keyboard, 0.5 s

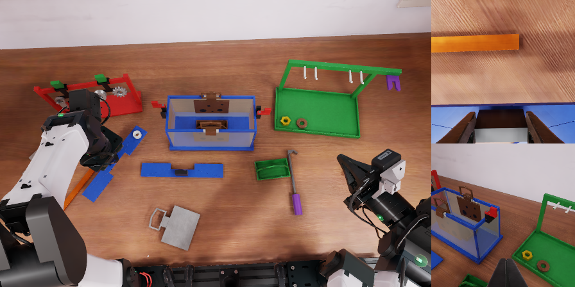R 258 544 170, -52 20 83, 85 -1 53, 0. L -295 722 236, -12 99 8, 53 0 85, 36. Camera 797, 0 94 35, 100 0 0

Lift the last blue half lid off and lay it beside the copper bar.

L> a1 f26 w1 x36
